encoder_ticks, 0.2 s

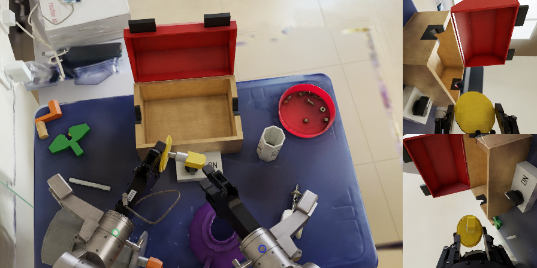R joints -29 10 -22 -125 100 -2 -18, 381 -31 160, 87 45 -22, -31 16 -94, 37. L joints 18 7 10 -117 -96 23 18, 437 53 155, 81 -56 -17, 14 -9 99, 63. Camera 153 12 988, 36 -5 -93, -14 -99 0
1718,2163,1799,624,3183,2021,1842,37,2255,2131,2162,720,957,2313,2251,63

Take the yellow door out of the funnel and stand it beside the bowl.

1751,2149,1797,647,3187,2020,1823,38,2255,2131,2162,720,957,2313,2251,47
